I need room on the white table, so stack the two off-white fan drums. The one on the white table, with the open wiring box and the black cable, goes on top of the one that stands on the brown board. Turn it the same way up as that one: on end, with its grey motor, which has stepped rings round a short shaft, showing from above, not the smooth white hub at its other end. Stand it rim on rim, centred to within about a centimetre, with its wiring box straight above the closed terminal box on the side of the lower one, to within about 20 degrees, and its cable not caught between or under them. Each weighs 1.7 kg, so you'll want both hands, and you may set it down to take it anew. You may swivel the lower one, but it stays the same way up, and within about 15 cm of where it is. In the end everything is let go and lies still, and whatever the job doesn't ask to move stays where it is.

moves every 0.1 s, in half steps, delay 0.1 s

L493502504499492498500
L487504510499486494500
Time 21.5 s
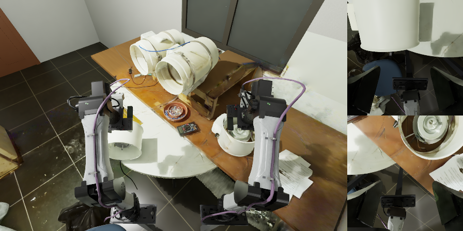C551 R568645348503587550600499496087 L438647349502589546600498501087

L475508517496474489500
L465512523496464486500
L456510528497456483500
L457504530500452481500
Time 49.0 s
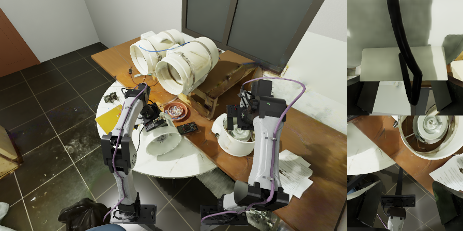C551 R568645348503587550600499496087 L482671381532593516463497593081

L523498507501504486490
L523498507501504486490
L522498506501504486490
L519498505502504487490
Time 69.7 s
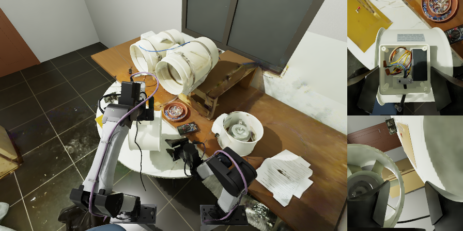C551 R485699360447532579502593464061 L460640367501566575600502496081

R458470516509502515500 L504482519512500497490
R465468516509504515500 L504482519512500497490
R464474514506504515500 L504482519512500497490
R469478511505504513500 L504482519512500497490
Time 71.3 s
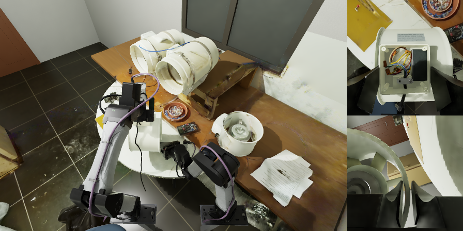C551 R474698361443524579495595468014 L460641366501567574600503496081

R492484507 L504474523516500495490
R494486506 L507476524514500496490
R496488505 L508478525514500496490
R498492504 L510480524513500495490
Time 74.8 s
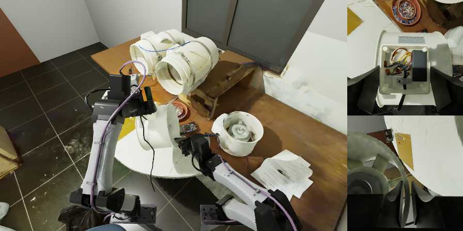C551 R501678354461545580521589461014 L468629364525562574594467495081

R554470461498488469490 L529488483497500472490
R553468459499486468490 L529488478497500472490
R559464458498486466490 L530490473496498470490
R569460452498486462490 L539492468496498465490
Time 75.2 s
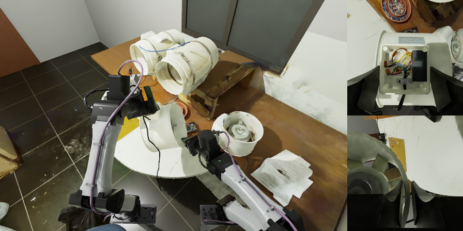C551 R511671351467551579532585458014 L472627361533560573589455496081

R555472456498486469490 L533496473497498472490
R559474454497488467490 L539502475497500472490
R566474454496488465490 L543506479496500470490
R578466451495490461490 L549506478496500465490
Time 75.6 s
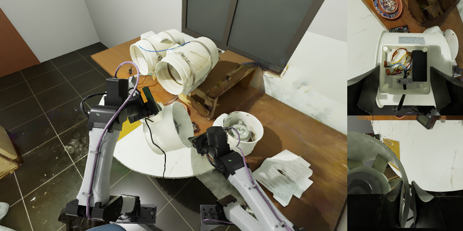C551 R518665347471555578542581458014 L475625357537557574585447499081

R561474457498490469490 L544504483497502472490
R561470457498490469490 L545502482499502470490
R565468457498490469490 L547504481498502469490
R575460453496490463490 L555506479497502464490
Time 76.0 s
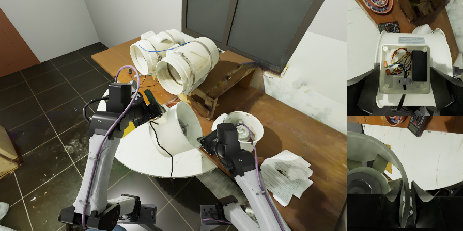C551 R528659343478560577552574457014 L480625353542553573578437501081

R558470461499490470490 L546504487499502470490
R557468464498490469490 L548506488499502470490
R561468466497490467490 L553510487498502469490
R573460462496490463490 L562512487497502464490
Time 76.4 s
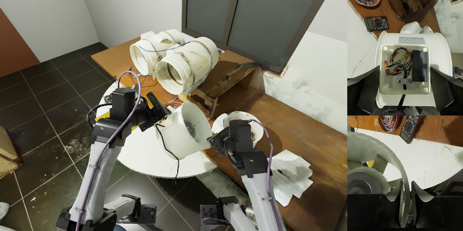C551 R538653339486563576561566456014 L487625350549548573569428501081

R553470471499488470490 L549508492498502473490
R553470476499488470490 L551510495500500472490
R559468481498488466490 L555514498499500470490
R572456480500488461490 L564516499499498463490
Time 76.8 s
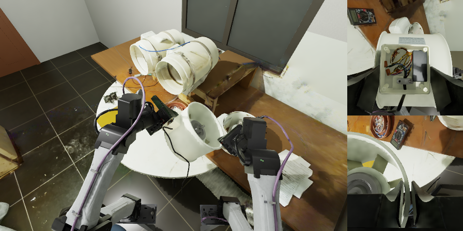C551 R548647336495566575568558454014 L494626347555543572560420502081

R551464484501486467490 L551510504501500471490
R553462492501486467490 L556510511503498470490
R560462499502488464490 L563512516505498469490
R574452500502490460490 L577514520506498464490
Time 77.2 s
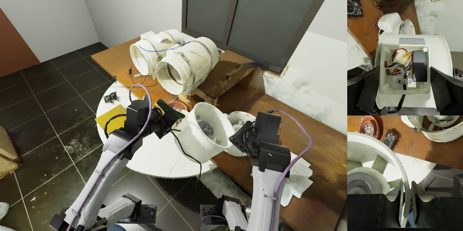C551 R559642334505568573575546452014 L502629347559537572549413505081

R579450507503492459490 L584512532510498462490
R577450517505492457490 L586512539510498462490
R576452522505494457490 L588512550511498461490
R555464518504492467490 L569508545512498470490
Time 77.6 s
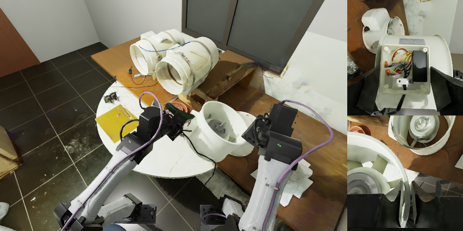C551 R571636336517568572580533450014 L513633349563529572536407506081

R551468523505494469490 L567508551512498470490
R550466529508492470490 L568504555515498470490
R556462536510494466490 L576506564516496467490
R543464530508490470490 L561498552515496470490
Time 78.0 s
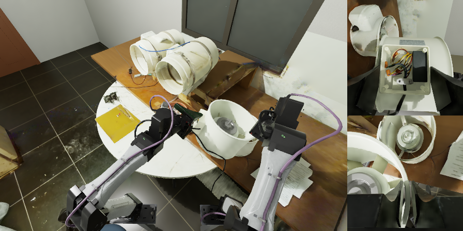C551 R582635339530567568580522444014 L525638356567523571526404507081

R538470533509490472490 L556502551515496470490
R537472534509490472490 L555504553515498470490
R544474539508492470490 L563510563516498467490
R533478532505488474490 L547506549513498471490
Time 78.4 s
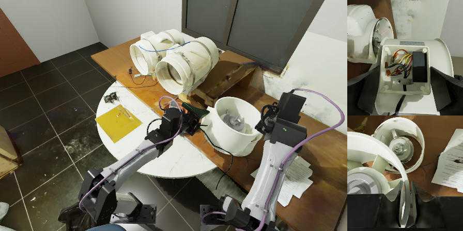C551 R589634343538564567579515441014 L533642363569518570519402506081

R529488534505488476490 L545508548511498475490
R528492535504488479490 L545508552512498477490
R535496540506492478490 L554514563512500477490
R526498536504490484490 L542506554511498479490
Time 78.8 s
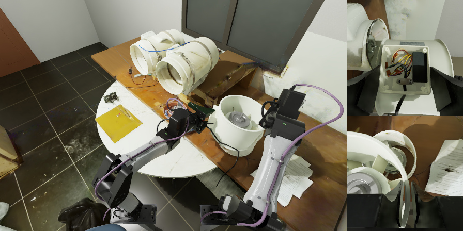C551 R595634348545561565578508438014 L541647369572512569511401506081

R527502537503490486490 L542506554510498482490
R527498537503490486490 L544500555511498484490
R530494538505490485490 L549496559513500483490
R531496537505490485490 L549498559511500484490
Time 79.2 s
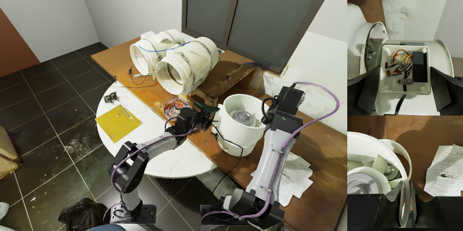C551 R602637353551559562575504434014 L550652376574509566506400506081

R527498533503490486490 L542496552510500485490
R522496529503490489490 L538492545510500485490
R512492521503488489490 L523488535509498488490
R507492516502486492490 L519484528509498488490
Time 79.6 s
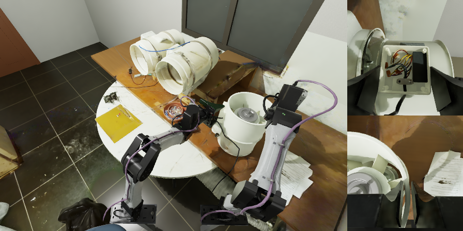C551 R608638357555558560573502431014 L557655383577507564504400506081

R507488512502486492490 L518478526509498488490
R508486514502486492490 L520476525509498488490
R506484515502486492490 L517476525509498488490
R503482512502484492490 L512476521507498489490
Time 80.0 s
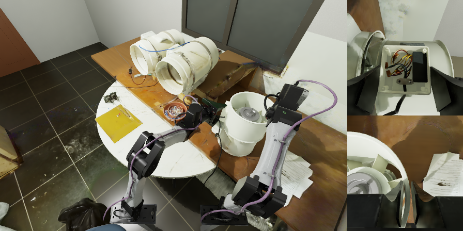C551 R611640359557557559571502430014 L561657386578506562503400506081

R501480509502486492490 L511472519507498489490
R502478508502486492490 L513470518507498489490
R504478507502486492490 L513468518508498490490
R501478506500484493490 L509468515508496490490
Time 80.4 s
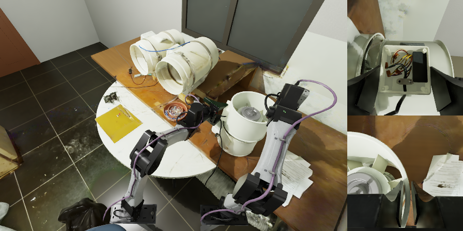C551 R613640360558557558570502429014 L563658388579506561503400505081

R496478505500484493490 L504468511508496490490
R492476502500484493490 L501468509507494489490
R491476501500484493490 L499468510507494489490
R491478501500484493490 L497468511507494489490
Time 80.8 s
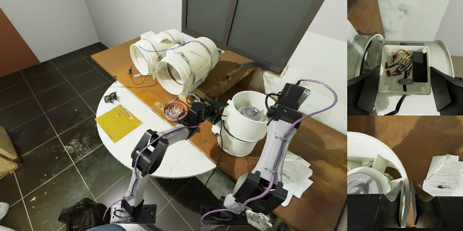C551 R614640361558557558570502429014 L564658388579506561503400505081

R491478501500484493490 L495468512507494489490
R491478501500484493490 L496470509507494491490
R489482502499484494490 L498474508507494491490
R489486502499484494490 L498478508507496491490
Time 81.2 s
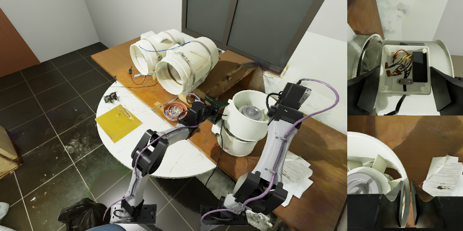C551 R614639360558556559570502429014 L565656388579504561502400504081

R489492502497486495490 L495482508505496492490
R488496503498486497490 L493484509505496492490
R488496503499490498490 L495484508505496492490
R488496500500492500490 L495484508505496492490
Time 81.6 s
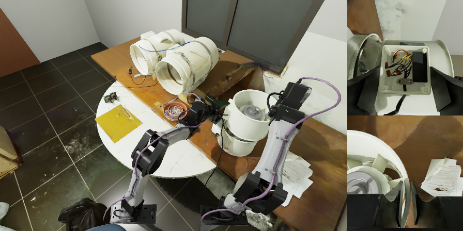C551 R614638361558555560573500431015 L565656388579504561502400504081

R488498500 L495484508505496492490
R490498499 L495484508505496492490
R490498499 L495484508505496492490
R490498499 L495484508505496492490
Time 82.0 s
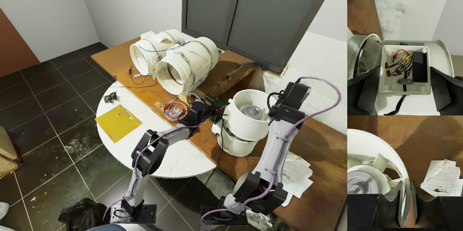C551 R614638361557555561574499433015 L565656388579504561502400504081

R490500499 L495484508505496492490
R490498499 L495484508505496492490
R489500497 L495484508505496492490
R489500497 L495484508505496492490
R490500499 L495484508505496492490
R489506509 L495490519508496493490
R488512519504498502490 L494494529509496492490
R488520519 L494502529509496492490
R488530514 L492510526509496495490
R486540511501500506490 L486518520505496497490
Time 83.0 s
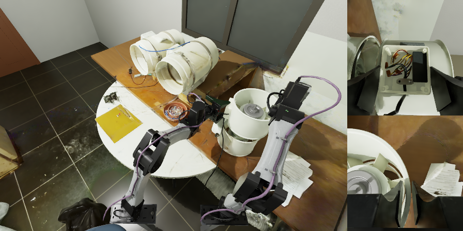C551 R615637362557553563575498433016 L566655389579501561499400503081

R485542506500500507490 L487518517506496499490
R483536503501500506490 L485512514506496499490
R482530501501500506490 L484506512507496496490
R481526500501500506490 L485504509507496496490
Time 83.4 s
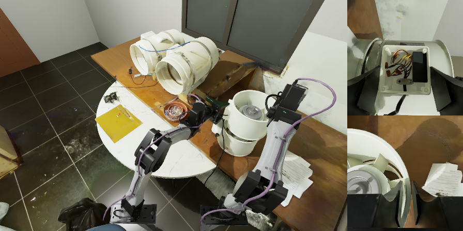C551 R615641364557553563575498434016 L566660391579503561501400504081

R482524497 L485504509509498495490
R481524495 L484504507509498495490
R481526495 L485504506509498495490
R481526495501502506490 L484506505507498496490
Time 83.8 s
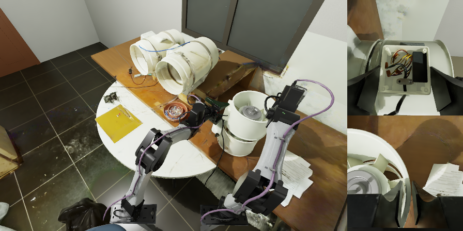C551 R615642364557553563575498434016 L566661391579503561501400504081

R480528493501502506490 L484506505507498496490
R480530493500502507490 L483508503506498494490
R480530493500502507490 L483510503506498494490
R480528493500502507490 L483508503506498494490
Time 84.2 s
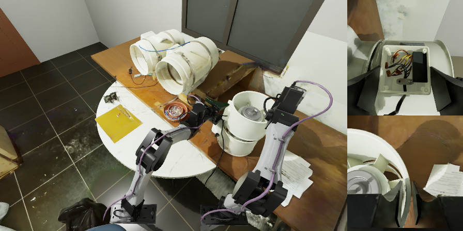C551 R615643364557552564575499434016 L566662391579503561501400503081

R480526493500502507490 L483506503506498494490
R480522493500502507490 L483502503506498494490
R480522493500502507490 L483502503506498494490
R480520493500502507490 L483502503506498494490
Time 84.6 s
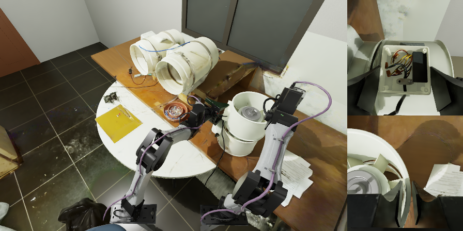C551 R615644364557552564575499434016 L566662391579503561501400503081

R482518492498502508490 L485498502506498494490
R485516495498502508490 L488494503504498495490
R487516494498502508490 L489494502504498495490
R489518493498504508490 L492494502505498497490
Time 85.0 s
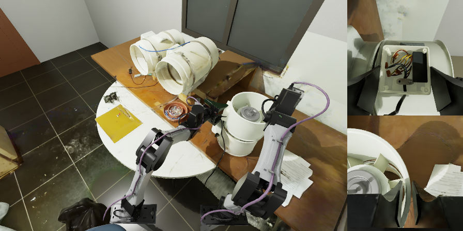C551 R614644364557551564576498435016 L565663391579501562500400502081

R491518493498504508490 L492494502
R495518496496504509490 L494494501
R496518498495502508490 L495494503
R498518497495502508490 L497496502
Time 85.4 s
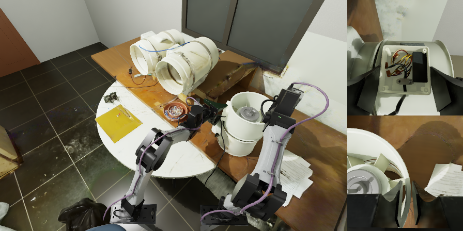C551 R613644364557551565575499434016 L565663391579500562499400502081

R498518497495502508490 L498494501
R498516497496502505490 L498494501
R498516497496502505490 L498494501
R498516497496502505490 L498494501
R498516497496502505490 L498496501
R499516498496502505490 L498496501
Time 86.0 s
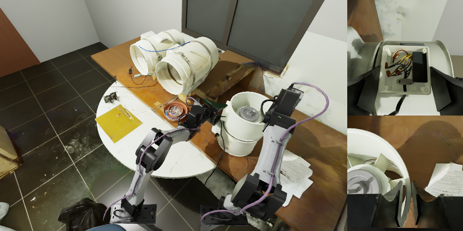C551 R613644364557551565575500434016 L565663392579500562499400501081

R499516498496502505490 L498496501
R498514497495500503490 L498494501
R499514498 L498496501
R499512498 L498496501
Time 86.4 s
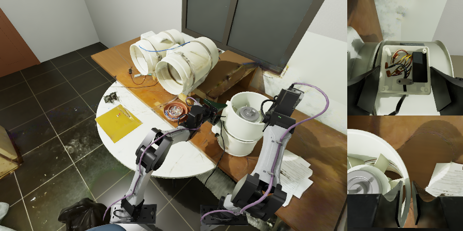C551 R613644364557551564575501433016 L564663392579499562498400501081

R500512500 L498496501
R499512498 L498496501
R499512498 L498496501
R500510500 L500496500
R500508500 L502496499
R501508502
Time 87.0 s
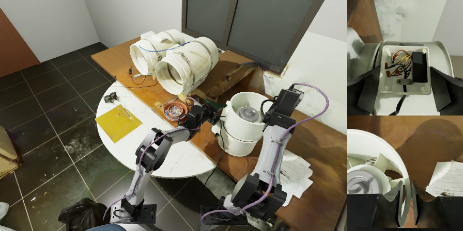C551 R613645363557552564574502433016 L564663392578499562498400501081

R501508502 L502496499
R501508502
R503506501 L502496499
R503506501
R501506502
R501506502
R501506502
R501506502
R501506502
R499506498497498499538 L502492508500500500514
R500506496497498499538 L502488515500500500506
R504504495500502500530 L504488514500502500506
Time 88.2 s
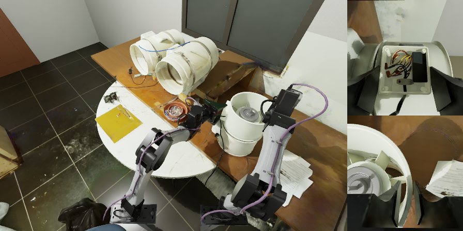C551 R610647363552555565578501437037 L564662392578499563498400501084

R531484493508518493500 L505494509
R544468492511524491500 L506496506505506504500
R549458492513528490500 L506496506505506504500
R544440488514528489500 L506496506505506504500
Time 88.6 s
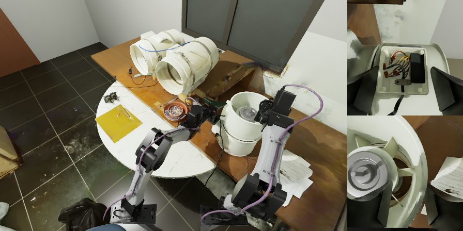C551 R606650363544560566583501444052 L564662393577499564496400503087

R542420484515530486500 L506496506505506504500
R534404475517530485500 L505496504507506503500
R527400468517530485500 L505498501507506503500
R517408455515530486500 L504500500505506501500
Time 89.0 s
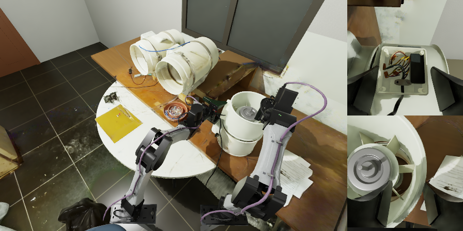C551 R604645362544561566583501444052 L564661394577500564497400503087

R510410443516530488500 L505500497505506501500
R519418449518532487500 L500500493
R530426461520534486500 L494500490
R542438477520534486500 L483500482
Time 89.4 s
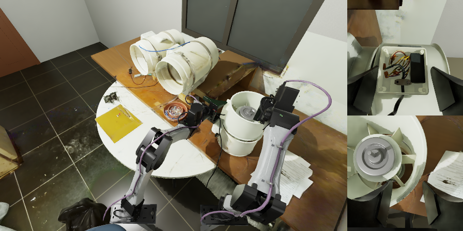C551 R599640357542562566584501446052 L564661394578500563499400501087

R549448485520534486500 L474500476
R553446487520536486500 L456502461
R554444489521536485500 L442496449
R552446490520534486500 L428496434
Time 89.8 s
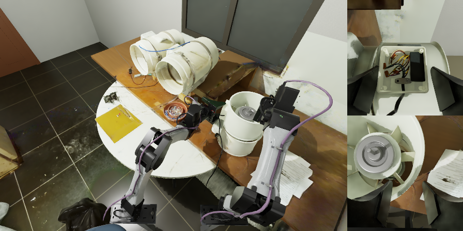C551 R598639356542562566584501446052 L561662393578498563498400500087

R544452492518528487500 L430496425
R541462494515524486500 L444496438
R534474494510518489500 L454496441
R524484497505514492500 L459502447
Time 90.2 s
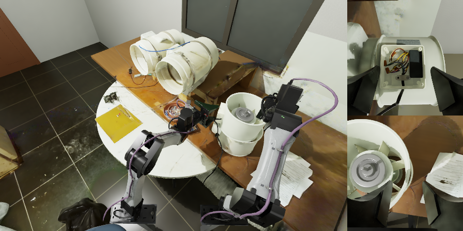C551 R602634355550556566579502438052 L552660387577497563497400499087

R515496498501508495500 L458512446494502501500
R507502500 L469550448485504509500
R503504501 L496626454466508525500
R498508501 L518678468453510535500
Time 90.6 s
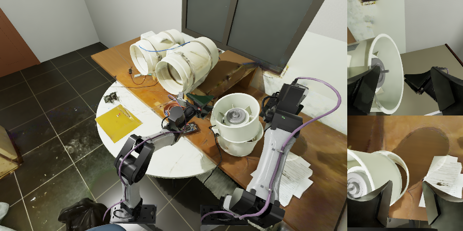C551 R604632355556552565575501434052 L542636383572472563482404478087

R497510499 L523692477448510538500
R497510499 L524686478448510538500
R497510499 L524682478450510537500
R497510499 L524684478448510538500
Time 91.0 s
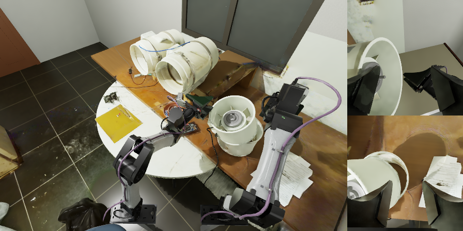C551 R604631355556552564575501434052 L542637382572471563481404477087

R498510501 L524682478448510538500
R497508499 L524672481451510536500
R498506501 L520652486455508534500
R498504501 L513636487458506532500
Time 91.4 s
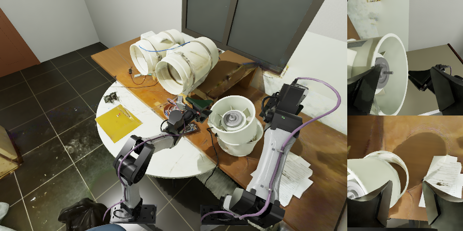C551 R604632355556552564575501434052 L541642381574476563484403482087

R498504501 L508634486460506531500
R498504501 L506628487460506531500
R498504501 L504628491460506531500
R498504501 L502626492460506531500
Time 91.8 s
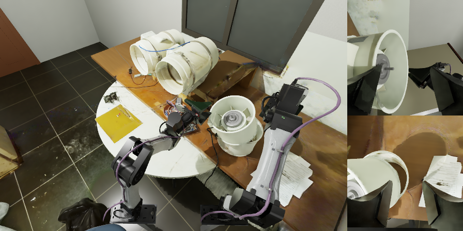C551 R604632355556553564575501434052 L540643379574476563484403483086

L504624495462504530500
L504622500462504530500
L507620503462504530500
L508620505462504530500
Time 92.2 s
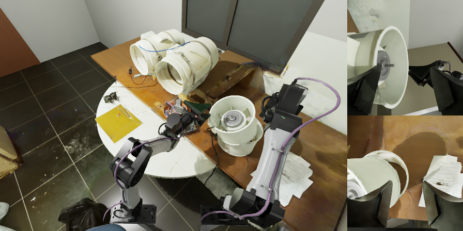C551 R604632355556553564575501434052 L539644377574477563484403483086

L509620507462504530500
L509620507462504530500
L509616507464504529500
L509614507464504529500
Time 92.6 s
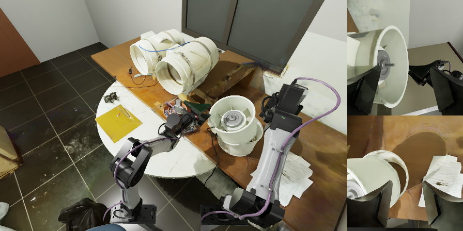C551 R604632355556553564575500434052 L539644377575476562484403483085

L510612508464502529500
L511612507464502529500
L510612508464502529500
L511612510464502529500
L511612510464502529500
L511612510464502529500
L511610510464502529500
L511610510464502529500
L511610510464502529500
L511610510464502529500
L500500500500500500500
hold
L501504502
